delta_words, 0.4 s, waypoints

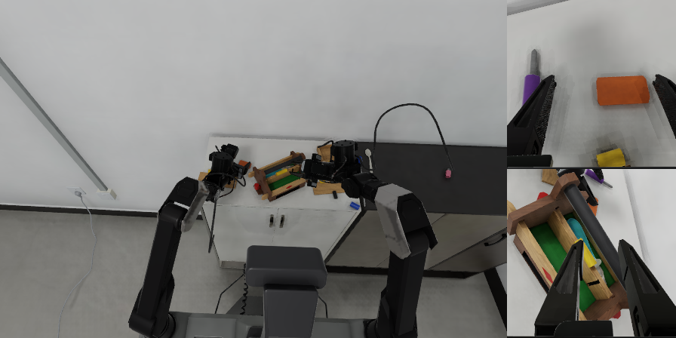R 132 764 523, -82 40 41, 17 -51 84, 31. L -57 892 646, 35 45 82, 92 -1 -39, 81. Camera 927, 0 83 56, 100 0 0

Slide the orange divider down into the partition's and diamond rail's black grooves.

R right 0 tipaway 0 close 1 L right 9 down 27 away 3 tipaway 1 cw 1 open 1
